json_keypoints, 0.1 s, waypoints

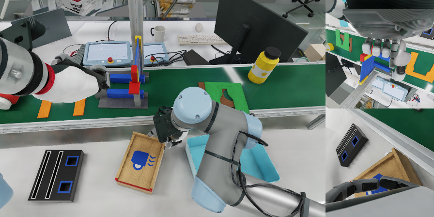R 508 8 165, 1 78 -62, 62 -49 -61, 0, tips -24 112 197, -22 127 202, -33 93 138, -54 91 136, -77 93 132. L 574 214 455, 94 27 -18, -7 -38 -92, 18, tips 4 111 194, 7 147 197, 21 107 130, 41 110 127, 63 116 119. Camera 182 11 825, 56 -6 -83, -4 -100 5
{"right": {"points": [506.9, -85.5, 240.0, 501.5, 13.2, 171.2, 513.9, 3.3, 159.0], "thumb": [-24.3, 112.0, 197.5], "index": [-21.8, 127.2, 201.8], "middle": [-33.3, 93.0, 137.8], "ring": [-54.1, 90.8, 136.2], "little": [-76.9, 93.2, 131.8]}, "left": {"points": [460.5, 181.7, 476.6, 572.7, 207.4, 437.7, 575.2, 221.5, 472.4], "thumb": [4.3, 111.3, 194.2], "index": [7.3, 146.7, 196.8], "middle": [20.7, 106.6, 130.3], "ring": [41.3, 109.5, 126.6], "little": [62.7, 115.6, 119.0]}}

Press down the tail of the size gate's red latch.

{"right": {"points": [506.1, -85.5, 239.5, 501.3, 13.1, 170.5, 513.6, 3.2, 158.3], "index": [-21.8, 127.1, 201.7], "middle": [-33.3, 93.0, 137.9], "ring": [-54.1, 90.8, 136.3]}, "left": {"points": [471.4, 168.6, 477.8, 582.3, 194.5, 433.7, 584.8, 213.8, 474.3], "thumb": [4.2, 112.5, 193.5], "index": [7.3, 145.5, 196.2], "middle": [20.7, 106.6, 130.2], "little": [62.6, 115.6, 118.9]}}
